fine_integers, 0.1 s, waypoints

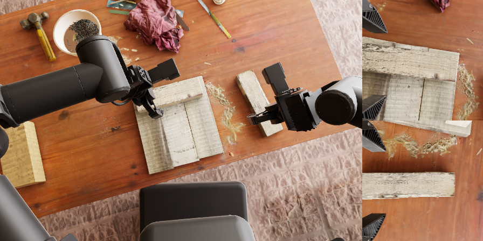R 392 -239 70, 19 8 -98, 40 -92 0, 108. L 434 122 80, 8 -18 -98, -92 -39 0, 108. Camera 207 0 945, 17 4 -98, 1 -100 -4
39233,-23915,6979,-30157,-6305,-3101,10800,43372,12241,8000,25155,-16766,2552,10800

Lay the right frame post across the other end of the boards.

39231,-24006,6890,-30190,-6141,-2927,10800,40341,18225,8000,26714,-14330,2732,10800
